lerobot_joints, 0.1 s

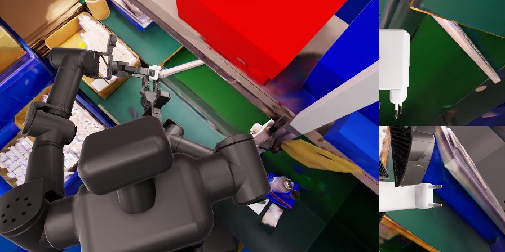R joints -5 -10 51 -89 -37 -31 -53, 494 -62 134, 96 -16 -21, -25 -80 -55, 26. L joints -61 9 -49 -47 52 70 -48, 495 -62 143, -14 -85 -51, -43 -41 80, 88. Camera 2 -98 1056, 24 -7 -97, -26 -97 0
{"right_j1.pos": -5.4, "right_j2.pos": -10.1, "right_j3.pos": 50.7, "right_j4.pos": -88.9, "right_j5.pos": -37.4, "right_j6.pos": -31.2, "right_j7.pos": -53.4, "right_grip.pos": 24, "left_j1.pos": -61.1, "left_j2.pos": 9.2, "left_j3.pos": -49.3, "left_j4.pos": -46.6, "left_j5.pos": 51.7, "left_j6.pos": 70.4, "left_j7.pos": -48.3, "left_grip.pos": 82}

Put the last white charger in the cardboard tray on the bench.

{"right_j1.pos": -6.5, "right_j2.pos": -10.9, "right_j3.pos": 52.0, "right_j4.pos": -88.7, "right_j5.pos": -37.8, "right_j6.pos": -31.7, "right_j7.pos": -54.0, "right_grip.pos": 13, "left_j1.pos": -61.4, "left_j2.pos": 9.0, "left_j3.pos": -49.8, "left_j4.pos": -46.0, "left_j5.pos": 51.9, "left_j6.pos": 70.2, "left_j7.pos": -48.0, "left_grip.pos": 46}
